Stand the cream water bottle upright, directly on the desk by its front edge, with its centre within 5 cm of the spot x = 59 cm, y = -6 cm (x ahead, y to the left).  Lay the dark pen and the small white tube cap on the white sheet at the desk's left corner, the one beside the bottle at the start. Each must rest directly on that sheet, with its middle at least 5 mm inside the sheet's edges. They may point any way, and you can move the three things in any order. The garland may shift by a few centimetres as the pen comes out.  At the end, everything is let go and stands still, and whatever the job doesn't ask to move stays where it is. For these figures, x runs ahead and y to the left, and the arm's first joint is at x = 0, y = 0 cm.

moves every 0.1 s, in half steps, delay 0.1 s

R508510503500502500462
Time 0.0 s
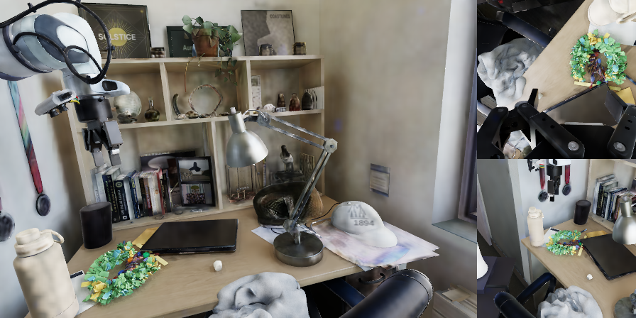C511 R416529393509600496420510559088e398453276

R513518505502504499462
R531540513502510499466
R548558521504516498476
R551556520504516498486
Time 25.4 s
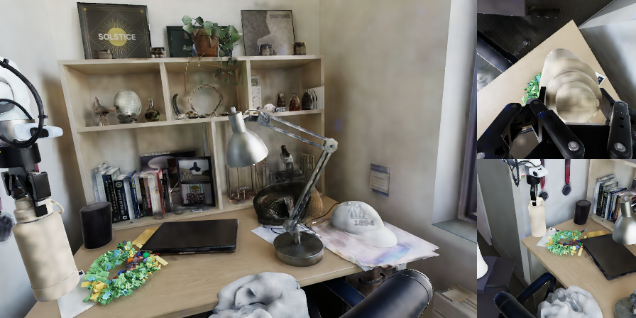C511 R373551380499600501408499540069e390456263

R510464494
R508464494
R508464494
R507466495
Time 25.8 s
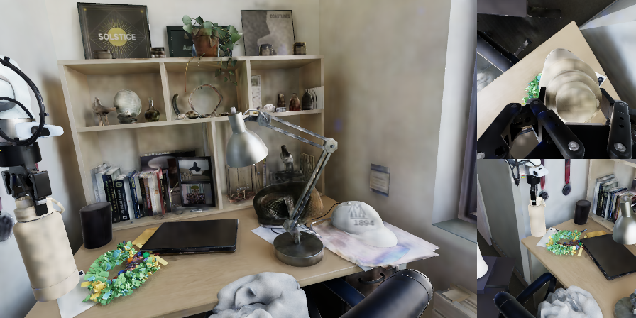C511 R374550380499600500408500539069e390456263

R505476496
R501488497
hold
R497504499
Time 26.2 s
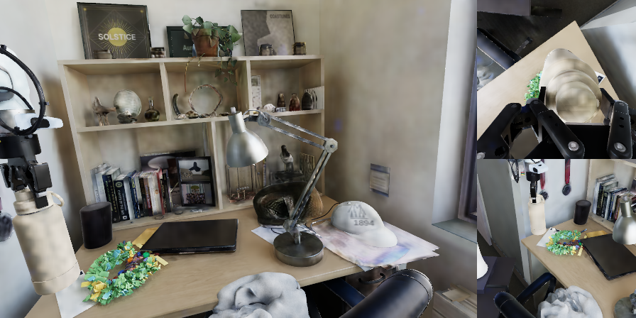C511 R375546379500600500407500538069e390456261

R497506499
R497506499
R510506502500502500490
R521506509500504500490
R548506517500510500490
R573506524498514501490
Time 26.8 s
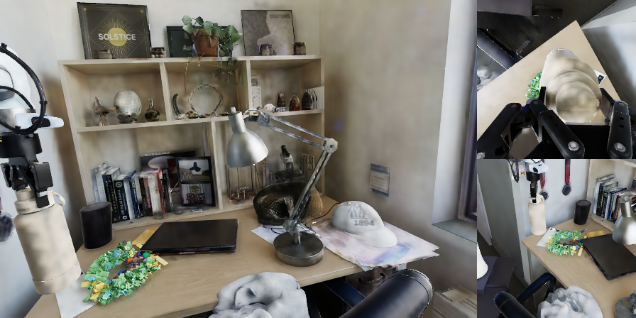C511 R376545379500600500408500538069e390456261

R576506527499514503490
R582508531499514503490
R584506535501514502490
R586504540501516502490
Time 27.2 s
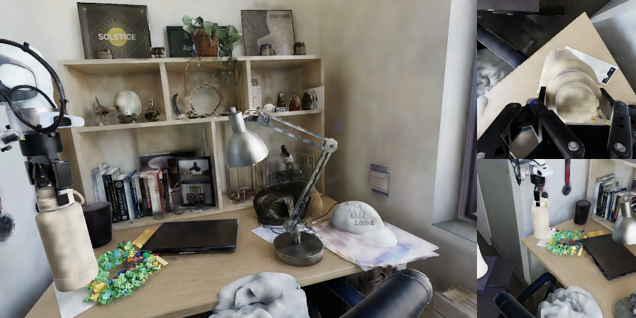C511 R386546381500600500410500544069e391455263

R563502537503512501490
R562502541503512501490
R568502543503512501490
R581502549504514500490
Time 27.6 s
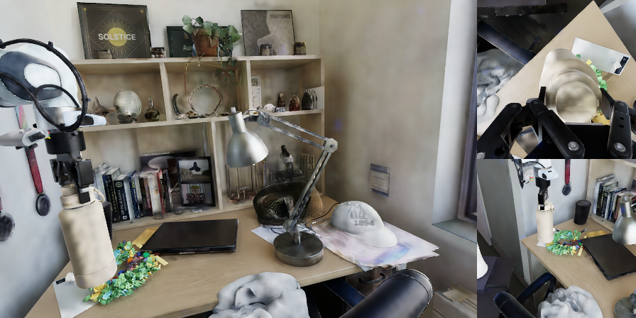C511 R399546384499600499414500551069e392455267

R563502543504510500490
R566504544503510501490
R570506545503512501490
R583506548503512501490
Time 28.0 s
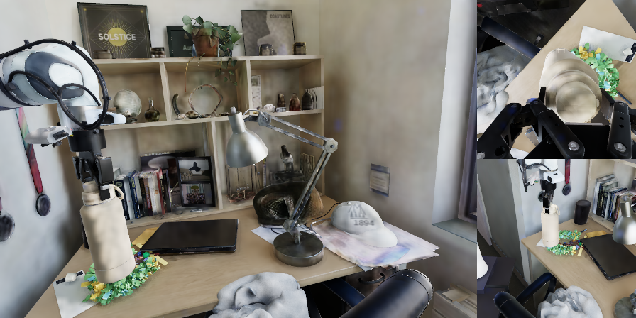C511 R409546388500600499417500555069e394454271

R563504543503510501490
R566508544503510503490
R569508547503512503490
R581510551504514500490
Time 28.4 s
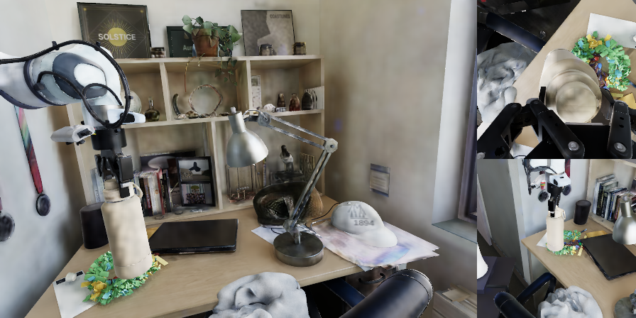C511 R421546391499600498421500561069e398453277

R565508542504510500490
R568512543504512500490
R571514546503512501490
R581514549503516501490
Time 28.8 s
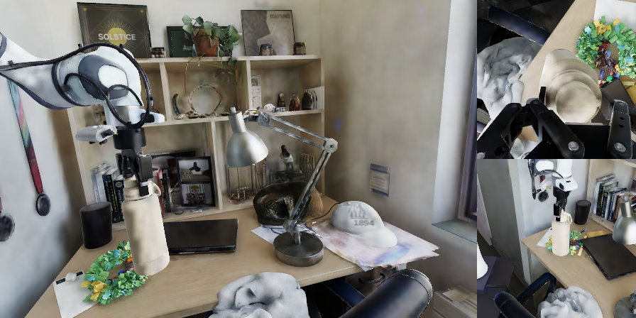C511 R431547395499600499425500566069e401453282

R561514544503512501490
R565518547503514501490
R570520549504516500490
R580522552504520500490
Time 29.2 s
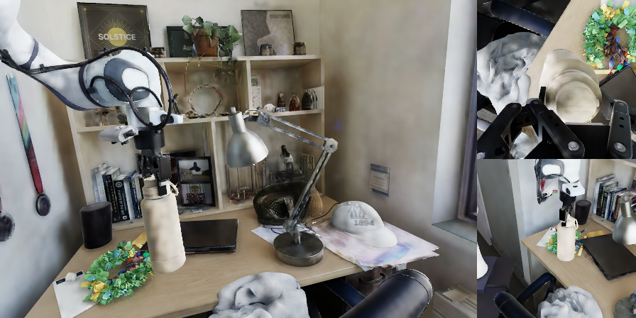C511 R442549398498600498428500570069e406453288

R561518544504516500490
R564522545503518501490
R567524548503518501490
R578526552504520500490
